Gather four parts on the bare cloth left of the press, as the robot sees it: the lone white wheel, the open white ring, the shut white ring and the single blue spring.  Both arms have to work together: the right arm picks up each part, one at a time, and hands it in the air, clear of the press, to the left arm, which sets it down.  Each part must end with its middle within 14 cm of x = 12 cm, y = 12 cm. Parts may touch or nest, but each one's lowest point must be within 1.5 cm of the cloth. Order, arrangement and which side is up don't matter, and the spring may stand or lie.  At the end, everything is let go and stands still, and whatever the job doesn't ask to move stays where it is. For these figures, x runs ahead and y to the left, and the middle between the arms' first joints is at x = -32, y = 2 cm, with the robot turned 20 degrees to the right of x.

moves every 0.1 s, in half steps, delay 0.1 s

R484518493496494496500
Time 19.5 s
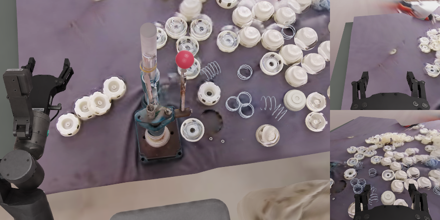C576 R600695306451530582586500551072e597711191 L433695333503528596600499497073e439719202

R470536489492488494500
R453556482488480489500e534470461
R443570477485476485500e546460456
R437594469479470481500
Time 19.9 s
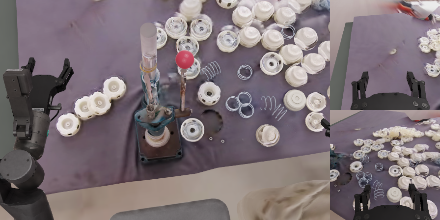C576 R593703304445537575580498559072e600708188 L433695333503528596600499497073e439719202

R433602469479466481500
R441600473479468483500
R451594478481472485500e562450505
R465582482485476485500e566444511
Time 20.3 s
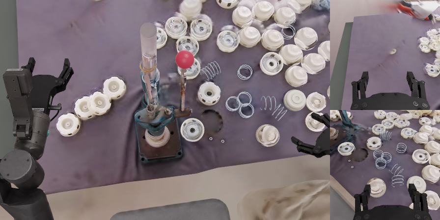C576 R581721299437553556565497576072e608702186 L433695333503528596600499497073e439719202

R477580483485478485500
R486560489488484491500
R494546496492488494500
R500524498496494496500e525476513
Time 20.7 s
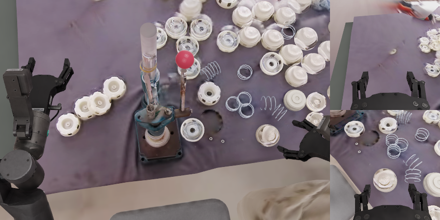C576 R577735297435563542554499584072e617695189 L433695333503528596600499497073e439719202

R500508500e520478505
R502504498
hold
hold
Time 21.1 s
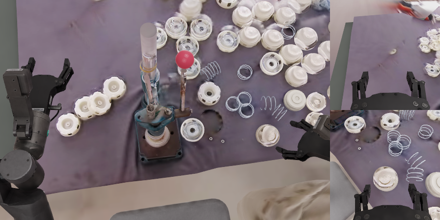C576 R576737297435564540552499585072e619693191 L433695333503528596600499497073e439719202

hold
R492516498
R484530499
R476538503
R472536509498498502500e501502514
R469532511e501504518
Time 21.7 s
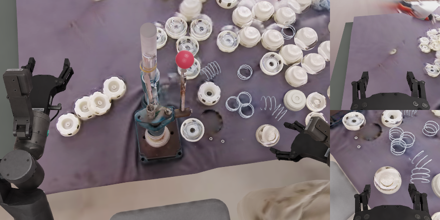C576 R573743297435564540552500585072e619694191 L433695333503528596600499497073e439719202

R473532513
R477524511
R482516509
R490508508502500500478
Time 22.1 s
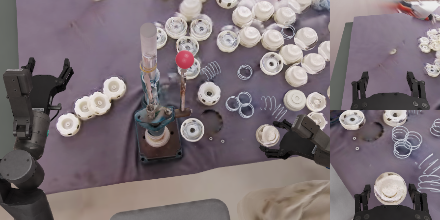C576 R568749299434565539552501586072e618695195 L433695333503528596600499497073e439719202

R496504504500500500478
R498500502500500500486
R498500500500500500488
R500500500500500500488
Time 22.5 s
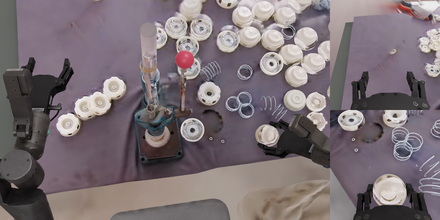C576 R567749300434564539552500586063e618696195 L433695333503528596600499497073e438719200

R500500500500500500488
R504476492498500504490 L511494482508508500500
R509454484496500508490 L524490465518516499500
R487428471489498518490 L531492443524522499500
R464416460483496525490 L537494434528526499500
R430420455479494531490 L539494428530528499500
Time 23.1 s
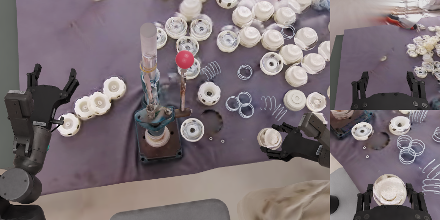C576 R565739295428560534550512586063e619694194 L439691325516512598599500483073e437720189

R406432454476492535490e502498502 L539498426530528497500
R394438453474492541490e498504508 L540498424530528497500
R400444455472492539490 L542502424528528499500
R408442462472492541490 L544502422528528499500
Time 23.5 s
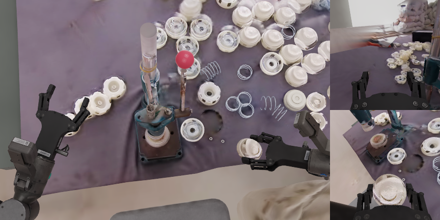C576 R547725285412544521540540583063e618695194 L449688310538488592593505463073e437718172

R414440464472492543490 L544502420530528497500
R419440466472492543490 L546506416530528497500
R421438468472492543490e474526507 L550508414530528497500
R427436471474492543490e474524505 L554512410528528497500
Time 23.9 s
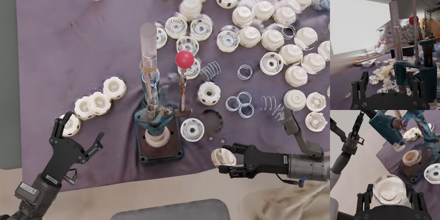C576 R529713278402518509519566572063e611702195 L459687292556467576583516446073e438715163

R429442469472492541490 L558516407526526497500
R429440469472492541490 L558522407524524499500
R431436471472492543490 L560526409520520499500
R435436473472492543490e451528488 L558524421518518497500e477482473
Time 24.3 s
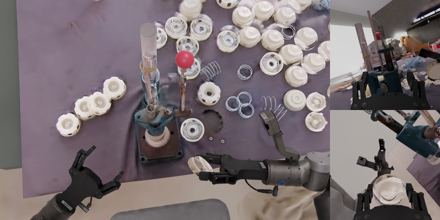C576 R515700272401489503493582557063e603708194 L472689272568453556572528436073e439713158

R435438473472492543490e453522486 L557518429516518497500e461482482
R439444473474492539490 L556510447514518501500
R443444473474494537490 L556500460514516499500
R457454480479496529490 L543488482512512499500e479504519
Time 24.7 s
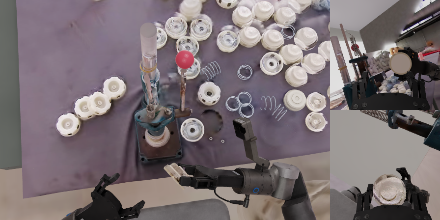C576 R502688267408461504465585539063e592714191 L483691259574446541564535431073e435711155

R469464485485496523490e490502496 L534484498508508498500e473504523
R484482491491498514490e514496507 L520492499506504500500
R492500494 L508496498
hold
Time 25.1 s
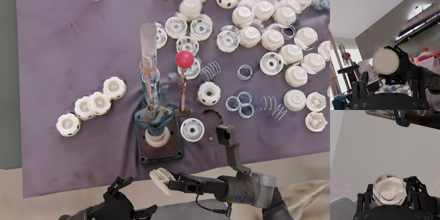C576 R497682264414449506453583530063e587715189 L489689258575443534561538431073e433712158

hold
hold
L516488509498502500500
L529474517
L537464520
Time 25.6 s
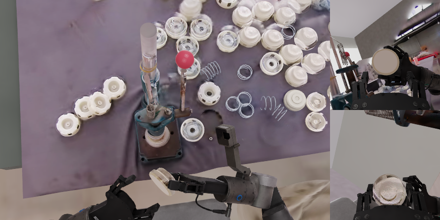C576 R496682264414449506453583530063e587715189 L491688259575444535560538430073e434712159

L541464520e513512521
L533470516e507510516
L526478507
L514486505500502500478
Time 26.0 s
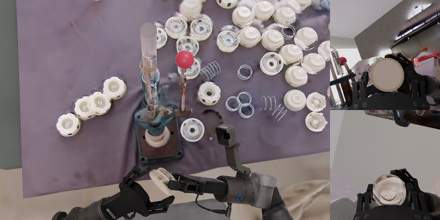C576 R497682264414449506453583530063e587715189 L498682263575444534560538430073e437714162

L506492502500502500478
L500498500500500500486
L500500500500500500488
L500500500500500500489
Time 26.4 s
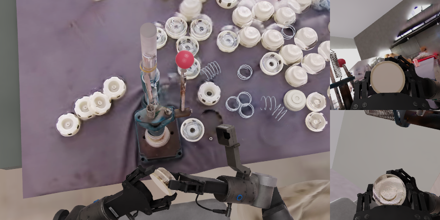C576 R497682264414449506453583530063e587715189 L499681263575444534560538430063e438715163

L500500500500500500489
R500500498500500498514
R500500498500500498511
R502502498500498500508e524494511
R504500500e527492515 L500500498
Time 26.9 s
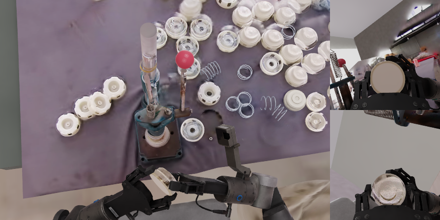C576 R497682264414449506453583530071e588715189 L499681263575444534560538430063e437715162

R520514499506500496500 L484514495496500504490
R540526500510500492500 L466528490494498506490
R556546505523500483500 L448550500485496511490
R562556507533500475500 L440566509479494515490
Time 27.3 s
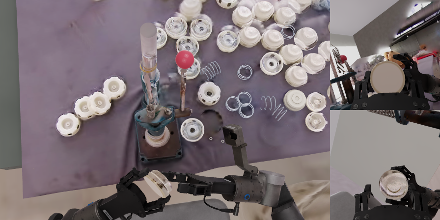C576 R502686263412453502456583535072e595712192 L495685262577447536560537429063e434713160

R552554510539500470500 L435580531473492519490
R540548512541500470500 L436588547469490521490
R529540513541500472500 L437584555467490525490
R523536515541500472500e554460543 L441578557465490526490
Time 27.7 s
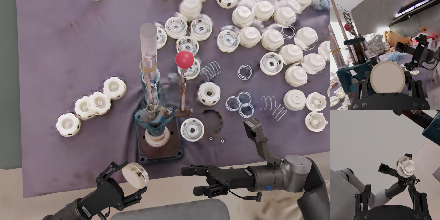C576 R511697265404473491473577558072e607706199 L482701269580466550559530425063e426709158

R521534515541498470500e552456544 L448562552465488526490
R519538517542498468500 L454552542465488526490
R521538525541498470500 L461540528465490526490
R523538531541498472500 L463534522465490526490
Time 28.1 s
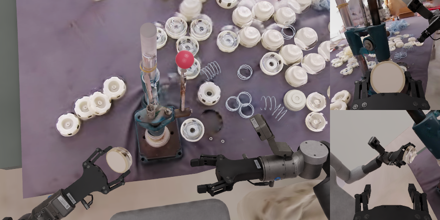C576 R515706268401499487489561578072e615699207 L472714279579497561560520423063e418706160

R528542545541498472500 L465526516465490526490
R530546553541498472500e530460551 L469520513465490526490
R537552574541498472500e523462561 L472520509465490526490
R544560588539498470500 L472520509467490527490
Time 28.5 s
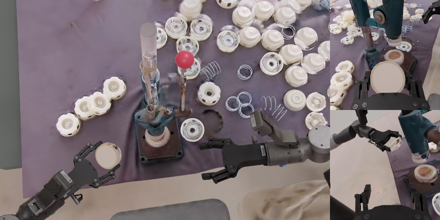C576 R520716279403523490499536593072e619695215 L465721282572529563564510423063e410700161

R538558592535498474500 L471528511467490527490
R530558589533498477500 L473534511467490527490
R509556568527498481500 L482546509471492523490
R496554552523498483500e490494538 L486552509475494519490
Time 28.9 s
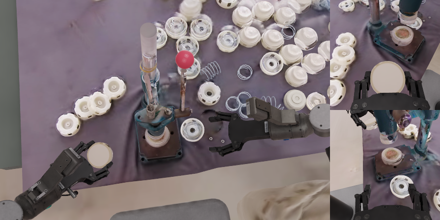C576 R527729297410543498503511599072e617694225 L460729284559557557568503427063e403698168

R485542527517498489500e497492526 L492548506481496513490
R483534511510498492500 L496538504492498508490
R490518502506498496500 L498520502
L500508500
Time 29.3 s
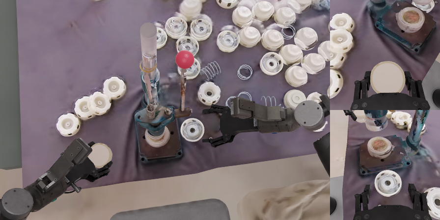C576 R523738302414550502503500600072e615694230 L458738285552568552570500429063e401698173

R504496500
R504496500
R506498500
R504498498
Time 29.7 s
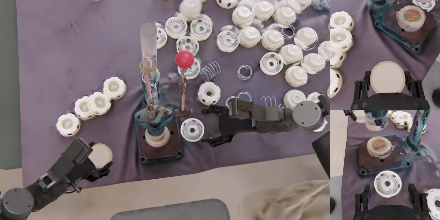C576 R523738303414551502502499600072e615694230 L458739285552568551570500429063e401698173

hold
hold
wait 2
R494520498 L498512500
R486540497498500502500 L498524500
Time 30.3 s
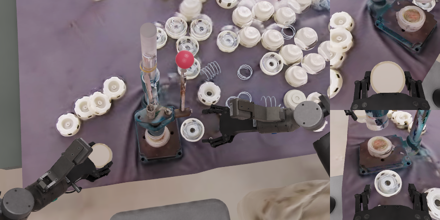C576 R523738303414551502502499600072e615694230 L458739285552568552570501429063e402698173

R472550495 L500532498
R462546496 L500530498
R462532498 L500524498
R470520501 L498518498496500500490
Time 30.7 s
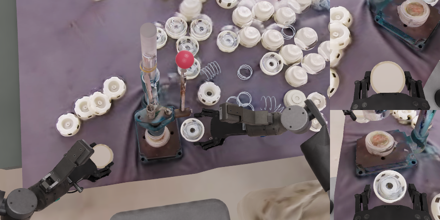C576 R518747302413550502502500600072e611698231 L458744285552568552570501429063e402699173

R484510501500502500480 L500510498498500500514
R492504500500502500480 L500504500500500500511
R498502498500500500487 L500502500500500500508
R500502498500500500487
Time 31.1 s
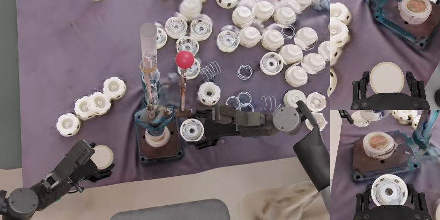C576 R515748302413550503503500600066e609699232 L458746285552568551570500429071e403699173

R500502498500500500487
hold
R510480496496500502490 L498478494504500496500
R518458493494500506490 L496456490508502492500
R527428479487502511490 L497432480521506487500
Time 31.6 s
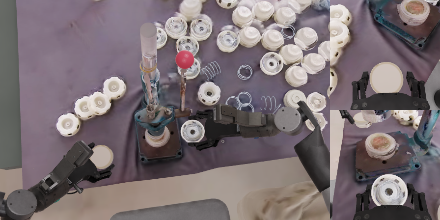C576 R516746301413549501503502600066e610699231 L458743284554566552570500428072e403699171

R528414461481502515490 L499422472529508481500
R521408437475502521490 L504432462533510477500
R514406419469504527490 L506440462535508476500
R504418414465502528490 L508450462535508474500
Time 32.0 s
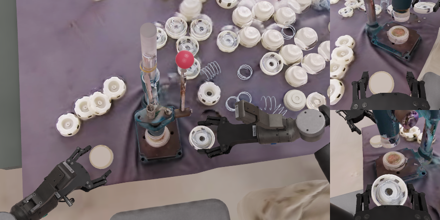C576 R520728291407536496503519598066e617694224 L459727279566544561565507425072e405695159

R496426422465502528490 L508452464535508474500
R485436437463504530490 L508458466533508475500
R480442451463504530490 L510458466535508476500
R474446461462504532490e497508470 L512460466535510474500
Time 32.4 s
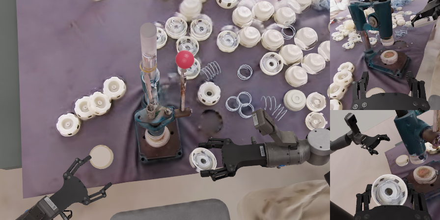C576 R518713277401513492499545589066e622691214 L462716272576513564562517423072e413696150

R471446467462504532490e493512472 L516462467535510474500
R469452471463504530490 L519458469537508474500
R467452474462504532490 L523456469537508474500
R467450478462504532490 L536454468535510474500
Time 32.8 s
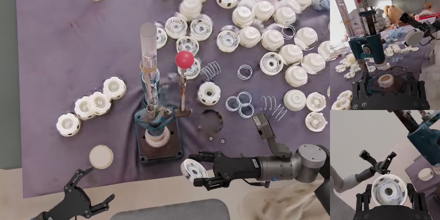C576 R512702270401487495488567574066e620695208 L466707264580481557560526425072e420700150

R465452480462504532490 L543452468535510474500e507518520
R465454480462504532490 L561452473533510477500e507518522
R463454482460504532490 L577456475527510481500
R463454484460502532490 L573456489521506485500
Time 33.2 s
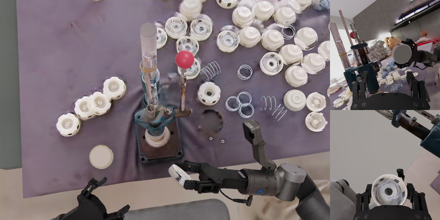C576 R505692267407465506473580554066e613701200 L476697258578455544560534428072e423705153

R465454486462502532490e444536449 L562458501519504487500
R468462489467504529490e446530450 L544462508514504491500e517522527
R472464491471504527490 L532472509510504492500e507516524
R484480495483502515490 L516486505506502496500
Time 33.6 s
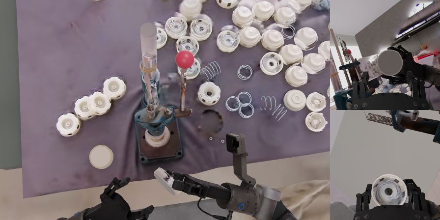C576 R498684265416449519457584533066e604707192 L487690258575444536561537430072e430710157

R496492498496500504490 L506494502
hold
hold
hold
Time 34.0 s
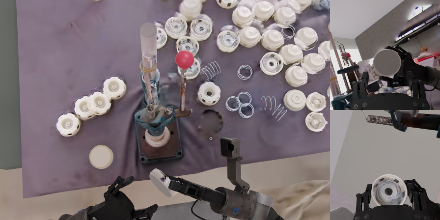C576 R497682264418447522453584529066e602708189 L489689258575443534561538430072e431711159

hold
L514488507
L530476511498498500500
L537468514
L537468514
L529474513
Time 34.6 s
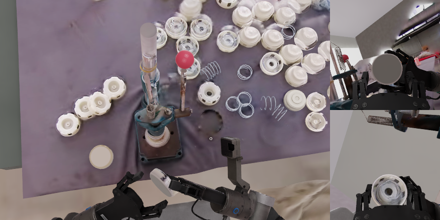C576 R497682264418447522453584529066e602708189 L495685261575444536561537430072e435713159

L522478511
L512488507500500500480
L504494502500500500480
L500498500500500500488
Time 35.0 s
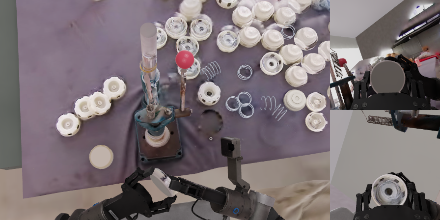C576 R497682264418447522453584529066e602708189 L499681262574443536562537431065e439714161

L500498500500500500489
L500498500500500500489
L500500500500500500489
R498500500500500500514
R500502500500500500507
R500502498500500500505
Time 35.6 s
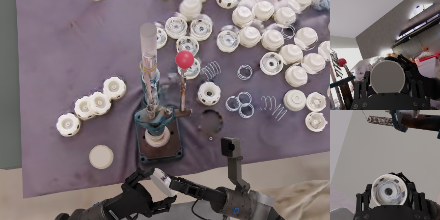C576 R497682264418447522453583529068e602708189 L499681262574444536561537431065e439714161

R502502498
R520516497504500494500 L484512495498500502490
R538530498507502486500 L470524491494498504490
R551548512515504473500 L454544494485496511490
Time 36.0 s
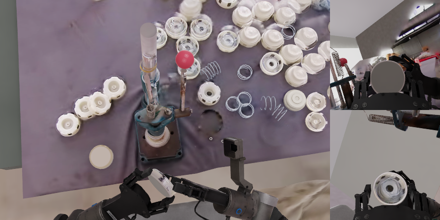C576 R499684264417449521456584531071e605706190 L497682262574444536562537430065e437713160

R557556523522504461500 L444554497479496515490
R552556536524506455500 L435562511473494519490
R542550540526506455500 L433570521469492523490
R534544546526506455500 L433568531467490525490
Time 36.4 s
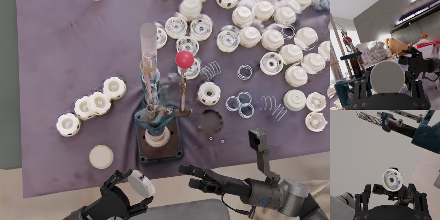C576 R509695268406471517481587545071e615698193 L485694263578459547560532427065e429708154

R530540549526506455500 L434564535467490525490
R526538549526506455500e519484527 L438560535467492525490
R524534549526504457500e513488527 L440558535467492525490
R524530553526504457500 L441552531467490525490
